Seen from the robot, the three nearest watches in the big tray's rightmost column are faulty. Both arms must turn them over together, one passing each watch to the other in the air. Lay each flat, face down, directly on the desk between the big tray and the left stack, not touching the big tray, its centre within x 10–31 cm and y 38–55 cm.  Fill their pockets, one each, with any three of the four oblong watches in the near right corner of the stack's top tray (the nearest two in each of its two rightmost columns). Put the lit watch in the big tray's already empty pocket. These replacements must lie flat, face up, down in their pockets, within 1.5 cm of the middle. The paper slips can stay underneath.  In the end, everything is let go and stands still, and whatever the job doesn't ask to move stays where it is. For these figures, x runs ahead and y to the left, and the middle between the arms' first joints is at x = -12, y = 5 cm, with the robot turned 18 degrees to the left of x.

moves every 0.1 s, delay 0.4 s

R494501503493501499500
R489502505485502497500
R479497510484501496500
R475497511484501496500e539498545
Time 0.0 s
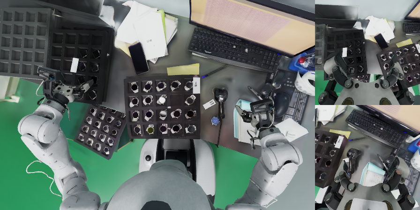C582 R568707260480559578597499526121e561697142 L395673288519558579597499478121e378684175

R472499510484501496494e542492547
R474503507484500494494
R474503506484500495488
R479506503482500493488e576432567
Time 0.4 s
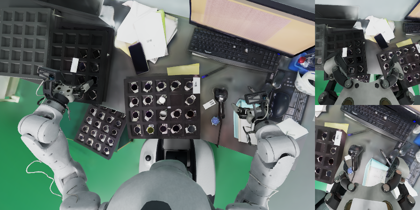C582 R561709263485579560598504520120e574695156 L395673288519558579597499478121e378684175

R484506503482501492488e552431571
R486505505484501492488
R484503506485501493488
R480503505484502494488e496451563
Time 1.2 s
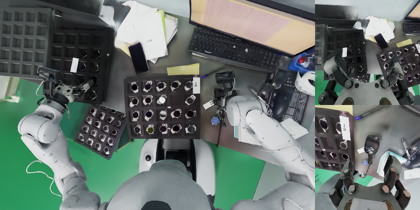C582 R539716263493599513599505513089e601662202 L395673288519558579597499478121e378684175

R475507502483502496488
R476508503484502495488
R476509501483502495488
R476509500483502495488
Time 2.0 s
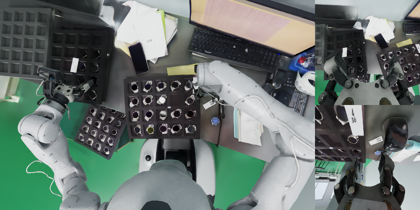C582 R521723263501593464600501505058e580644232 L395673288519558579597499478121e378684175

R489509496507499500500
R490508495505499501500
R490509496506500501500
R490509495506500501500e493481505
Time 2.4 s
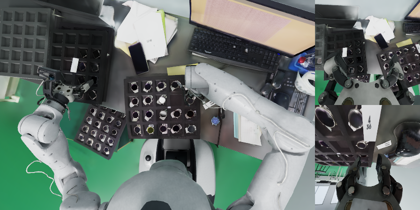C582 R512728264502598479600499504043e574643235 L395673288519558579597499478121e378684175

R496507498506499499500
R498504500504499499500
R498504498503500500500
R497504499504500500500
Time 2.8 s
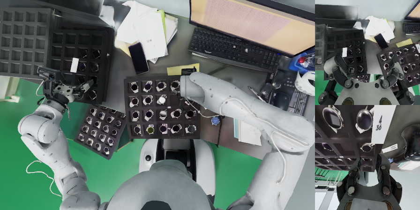C582 R508732263500599487600501503043e574642235 L395673288519558579597499478121e378684175

R498504498505499499500
R498504498505499500500
R498504498505499500500
R499504498e496491502
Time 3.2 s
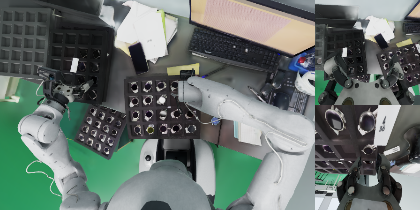C582 R507734262500600493600500503043e572638236 L395673288519558579597499478121e378684175

hold
hold
hold
hold
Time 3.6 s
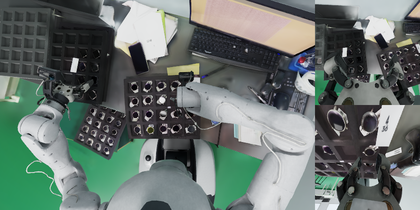C582 R506736261500600498600500504043e571636237 L395673288519558579597499478121e378684175

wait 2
R501504500
R503510500
R503514500
R502515500e491498503
R501513500e489494504
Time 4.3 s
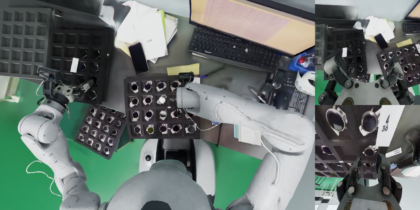C582 R506736262500600499600500505043e570635237 L395673288519558579597499478121e378684175

R502510501
R501507501
R500506500
R501505500e490490503
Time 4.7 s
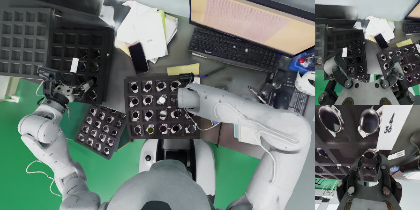C582 R506741261500600498600500504043e569636238 L395673288519558579597499478121e378684175

R501505500e488486503
R501503500
R500503499
R500503499
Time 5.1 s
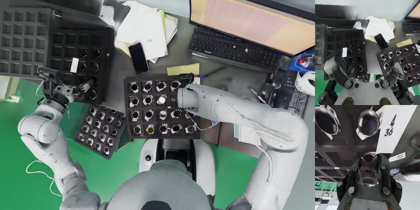C582 R506743262500600499600500504042e566635238 L395673288519558579597499478121e378684175

R500503498e490490502
R500503498e488488502
R501503498
R500502498500500500494
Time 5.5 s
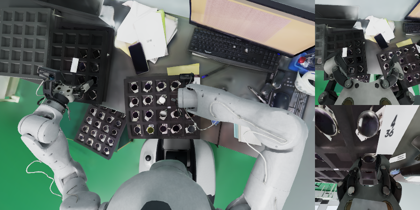C582 R506744262501600499600499504041e563631239 L395673288519558579597499478121e378684175

R500502498500500500494
R500502498500500500490
R501502498499500500491
R501502498499500500494
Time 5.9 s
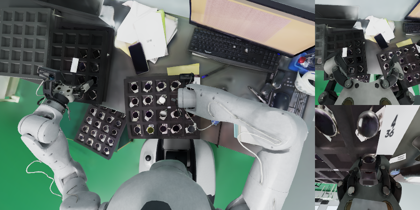C582 R506744262501600500600499504038e561629240 L395673288519558579597499478121e378684175

R500500500500500500504
hold
hold
hold
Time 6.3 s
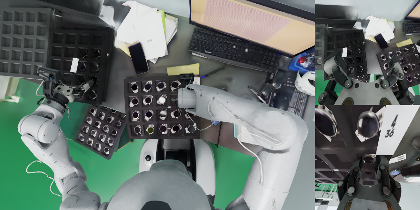C582 R506744262501600500600499504037e561629240 L395673288519558579597499478121e378684175

R500496503 L506504497502505498494
R500491506 L512508494503510496494
R500481506 L517516491503512494488e499500475
R500474504e498474497 L520518489504513494488e500499473
R498476502500500506500e509476495 L521522486504514495488
R499481503500500511500 L522521487504514493488
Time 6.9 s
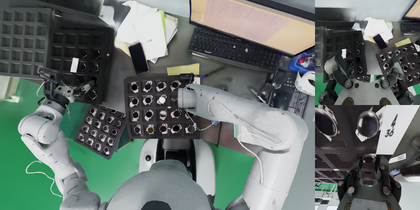C582 R506743262501600499600499504037e561627239 L398674287526556579595498470116e378684172

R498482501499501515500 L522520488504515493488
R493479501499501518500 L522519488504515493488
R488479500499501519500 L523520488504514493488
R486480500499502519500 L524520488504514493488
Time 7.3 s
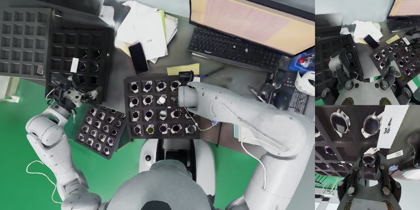C582 R505733263490599499599511505037e566621237 L409681281550545574585493448098e381686164

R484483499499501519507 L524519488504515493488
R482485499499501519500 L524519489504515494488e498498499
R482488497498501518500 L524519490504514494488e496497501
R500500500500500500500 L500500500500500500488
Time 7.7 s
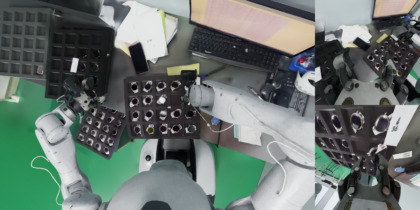C582 R500726263467594499594534504031e576620233 L418686276566536565573490432083e383687161

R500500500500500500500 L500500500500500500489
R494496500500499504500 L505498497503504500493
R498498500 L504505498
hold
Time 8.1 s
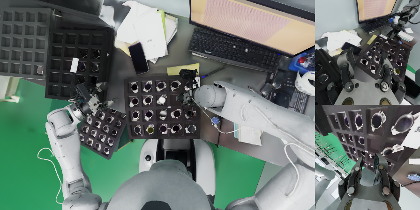C582 R495722262450587498587550503030e583623230 L424691273577529557562489422065e383687161

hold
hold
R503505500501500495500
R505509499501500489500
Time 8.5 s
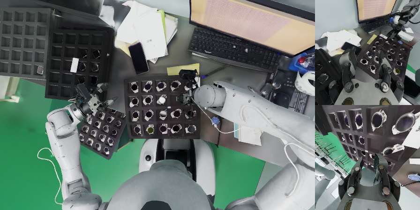C582 R494722263449586498586551504030e581622231 L425691273578528555560490420061e382687160

R506513496501500485500
R507514494501500484500
R508516493501499483500
R508515494501499484500
R504510497501499490500e485503506
R503509497500499492500e486504505
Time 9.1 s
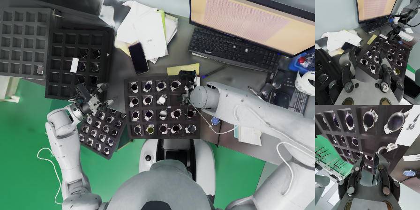C582 R497727261465594499594535502030e577622233 L425691273579528555560490420061e382687160

R502510498500500492500
R501510498501500492500
R502509498501500493500
R501505498500499495500e483494503
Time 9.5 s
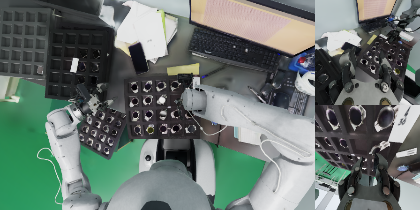C582 R500731260482598499598518503030e569621236 L425691273579528555560490420061e382687160

R501505499500499495500e480492503
R502505502501499493500
R502505501501500493500
R500506500501500494500
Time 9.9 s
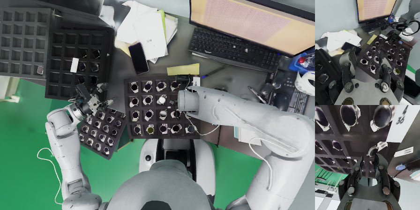C582 R500735259491600499600509503030e563622239 L425691273579528555560490420061e382687160

R500504499500500496500e483495501
R499502499e488494500
R501499503
R501499502
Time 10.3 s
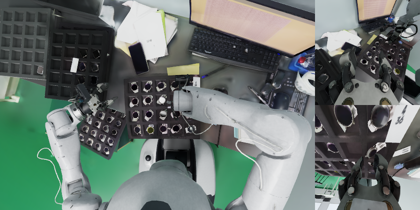C582 R500737259500600499600500503030e557620240 L425691273579528555560490420061e382687160

hold
hold
hold
hold
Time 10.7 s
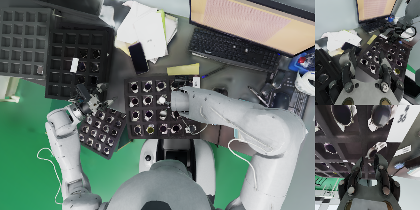C582 R500737259501600499600499503030e554620240 L425691273579528555560490420061e382687160

R501503500
R501505500
R501506499
R503505500e492494500
R505503500e492491499
R505500503
R504500502
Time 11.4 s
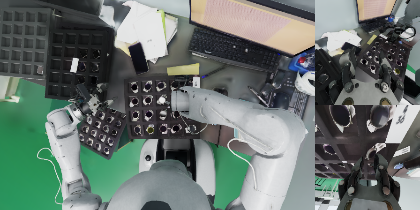C582 R501739259501600499600499503030e553619240 L425691273579528555560490420061e382687160

R504500501
R506500502
R505502502e497496499
R504504502e496497500
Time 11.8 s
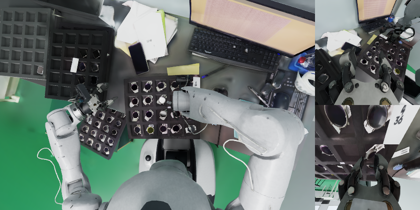C582 R502739259501600499600499503030e552618240 L425691273579528555560490420061e382687160

R504504502
R504504503
R503505503
R503505502
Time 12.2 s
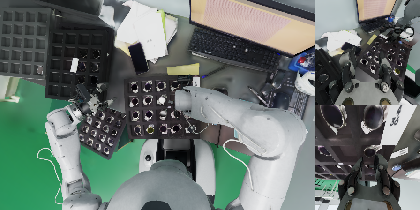C582 R504740259501600499600499504030e552617240 L425691273579528555560490420061e382687160

R501502500
R498500500
R498497500500500500514
R500495501500500500513
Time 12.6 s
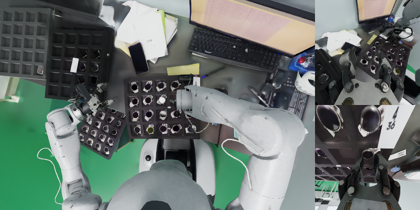C582 R506741261501600500600499504030e552618240 L425691273579528555560490420061e382687160

R501494501500500501508
R501494502
R501494502
R502494502
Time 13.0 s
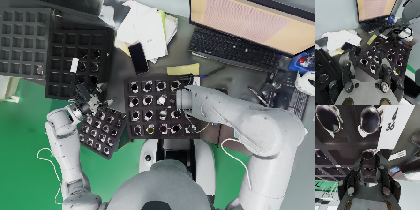C582 R506741261501600500600499504041e552617240 L425691273579528555560490420061e382687160

R502495502
R502495502e498494499
R501497501e497495499
hold
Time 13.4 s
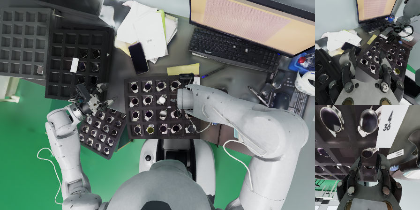C582 R506738262501600500600499504042e553615239 L425691273579528555560490420061e382687160

hold
hold
hold
R503501499499500500540
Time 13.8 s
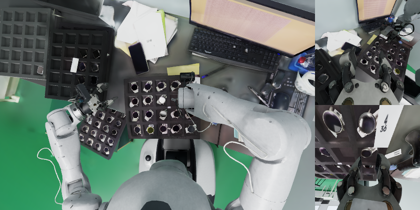C582 R507737262501600500600499504042e553614239 L425691273579528555560490420061e382687160

R506501499499500500540
R510501501500500500540
R512501501500500500540
R514502500500500499537
R514502500500500500522
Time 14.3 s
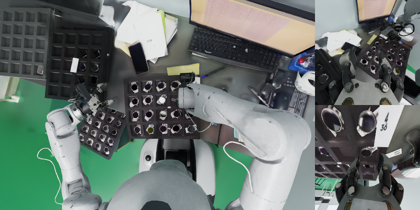C582 R508737262500600499600500504073e553614239 L425691273579528555560490420061e382687160

R513502500500500500508
R514502500
R511502500
R509501500
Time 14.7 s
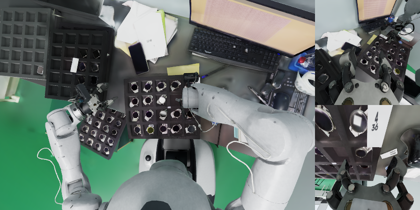C582 R513738261501600499600499504120e556613238 L425691273579528555560490420061e382687160

R505508501
R502516501e505516503
R501516500e504517504
R499512498
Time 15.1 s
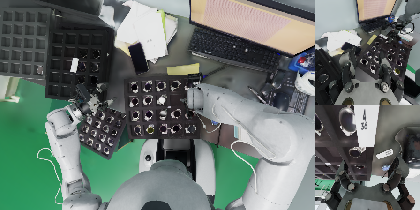C582 R517739261501600499600499504120e558614238 L425691273579528555560490420061e382687160

R496508500
R493506500
R494506500
R497507500
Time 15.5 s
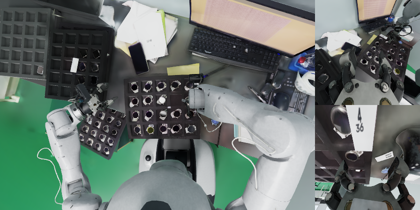C582 R517744261501600499600499504121e558618239 L425691273579528555560490420061e382687160

R499506500
R499505500
R500503500
R501502500
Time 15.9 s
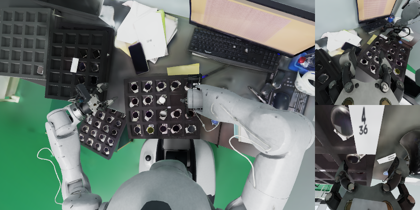C582 R516746261501600499600499504120e557620239 L425691273579528555560490420061e382687160

R503501501
R505501501
R506500500
R505500500
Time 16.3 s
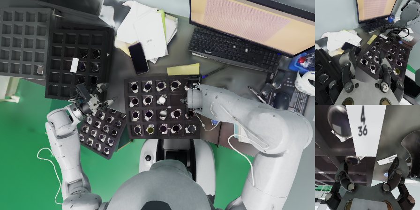C582 R516747261501600499600499504121e557621240 L425691273579528555560490420061e382687160

R503499501
R501497501
R501488500
R501480500
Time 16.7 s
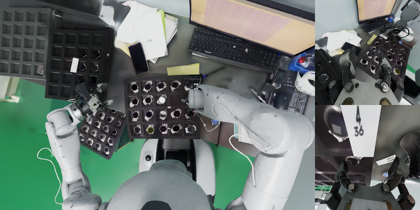C582 R517747261501600499600499504121e558620239 L425691273579528555560490420061e382687160

R497481502500501500494
R494486502500501500494e505495498
R488491501500500500488e501499500
R484493500500500501488
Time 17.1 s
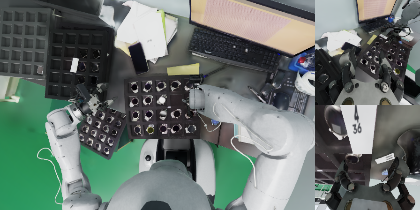C582 R518743261501600498600499504121e559618239 L425691273579528555560490420061e382687160

R488496500500500501488
R490497500500500500488
R490497501500500500488
R489497500500500500488
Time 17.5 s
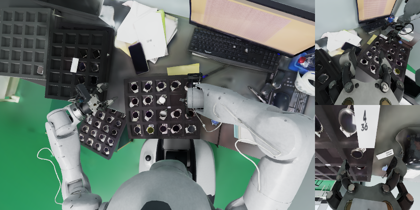C582 R514739261501600498600499504108e559616238 L425691273579528555560490420061e382687160

R492499500500500500488
R494500500500500500488
R495499501500500500488
R494498500500500500488
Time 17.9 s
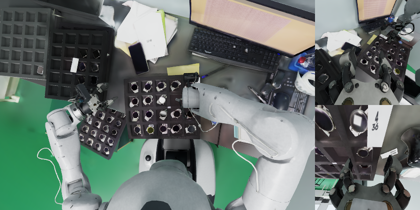C582 R510737261501600498600499503091e557616239 L425691273579528555560490420061e382687160

R493498500500500500488
R493498501501500500488e491496500
R496499501501500500488e493496500
R499499501501499500488
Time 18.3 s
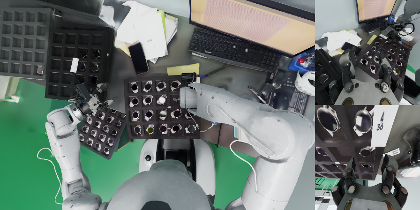C582 R508737261501600498600499504075e556615239 L425691273579528555560490420061e382687160

R501500501500500500488
R500500501500500500488
R500500501500500500489
R500500501500500500493
